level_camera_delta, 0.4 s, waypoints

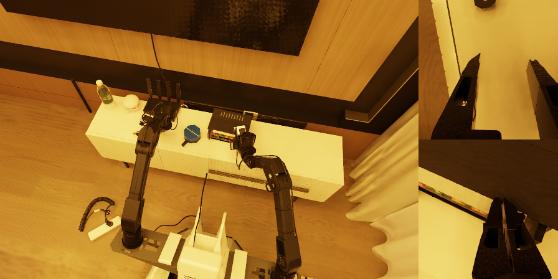R 154 1213 729, -15 51 85, 99 0 17, 0. L -302 1252 784, -54 79 29, 40 -7 92, 37. Camera 1320, 1 86 51, 100 -1 0

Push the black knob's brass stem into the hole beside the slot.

R499509498498500500500 L473512505501486504501
